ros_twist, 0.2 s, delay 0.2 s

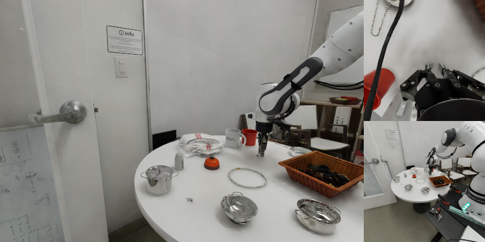R 656 -269 24, -2 1 -100, -38 92 2, 30. Camera 430 639 403, 61 -75 -25, -78 -63 1

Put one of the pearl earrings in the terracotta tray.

twist: {linear: {x: 0.000, y: 0.000, z: 0.000}, angular: {x: 0.00, y: 0.00, z: -0.01}}
gripper: {position: 0.000}
